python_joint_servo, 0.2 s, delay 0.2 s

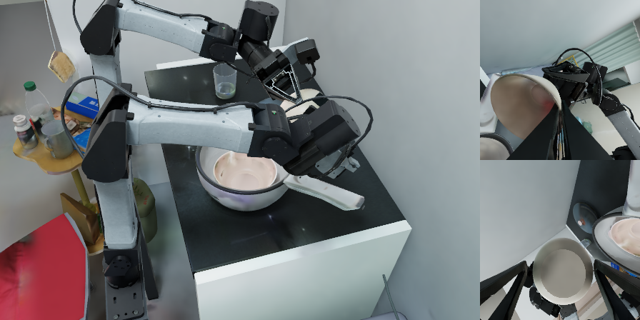R joints -10 95 85 -37 -62 77, 419 -109 297, 47 81 -35, -59 -1 -81, 98. L joints -17 95 77 4 56 -49, 397 -78 335, 27 -95 -13, -44 -24 86, 5. Camera 118 -722 852, 18 69 -70, 97 -24 1
right.servo_j([-0.170, 1.657, 1.487, -0.647, -1.078, 1.352])
right.gripper.move(0.098)
left.servo_j([-0.293, 1.659, 1.351, 0.074, 0.982, -0.863])
left.gripper.move(0.005)

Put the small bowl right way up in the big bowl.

right.servo_j([-0.321, 1.744, 1.724, -1.058, -1.164, 1.077])
left.servo_j([-0.296, 1.639, 1.336, 0.047, 0.964, -0.823])
left.gripper.move(0.000)
